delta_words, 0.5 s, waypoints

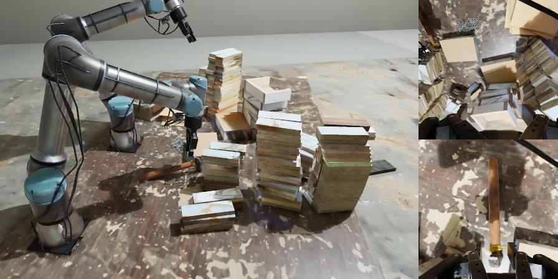R -83 711 1102, -13 98 -17, -23 13 96, 44. L -79 345 1541, 50 84 -22, 11 19 98, 87. Camera 819, 0 51 86, 100 0 0

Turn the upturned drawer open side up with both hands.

R right 12 up 17 away 24 tipaway 17 cw 11 tipright 14 close 1 L right 0 tipaway 1
